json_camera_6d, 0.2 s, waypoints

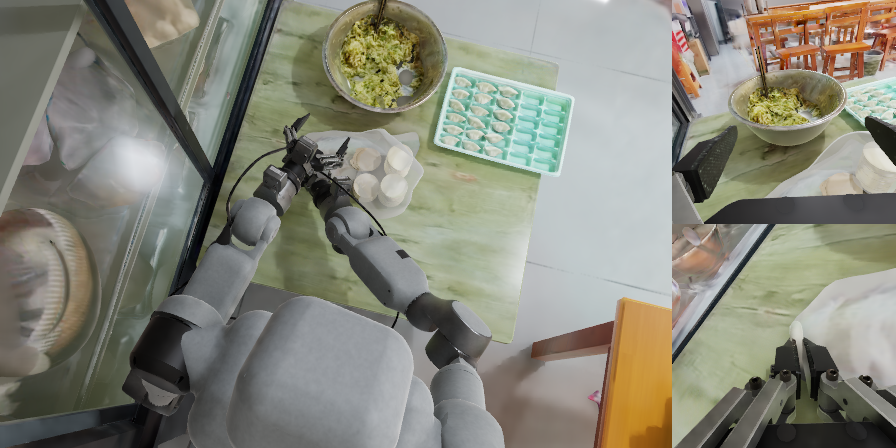R -98 -171 1508, -41 -59 70, 90 -12 43, 9. L -13 -219 1295, 50 -72 48, 85 52 -11, 100. Camera 1438, 2 -25 -97
{"right": {"position": [-0.098, -0.171, 1.508], "rotation": [0.164, -0.800, -0.578, 0.896, -0.124, 0.426], "gripper": 0.009}, "left": {"position": [-0.013, -0.219, 1.295], "rotation": [0.169, -0.467, -0.868, 0.849, 0.516, -0.113], "gripper": 0.100}}

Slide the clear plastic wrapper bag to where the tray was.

{"right": {"position": [-0.127, -0.152, 1.501], "rotation": [0.090, -0.807, -0.584, 0.876, -0.215, 0.432], "gripper": 0.000}, "left": {"position": [-0.013, -0.219, 1.295], "rotation": [0.169, -0.467, -0.868, 0.849, 0.516, -0.113], "gripper": 0.100}}
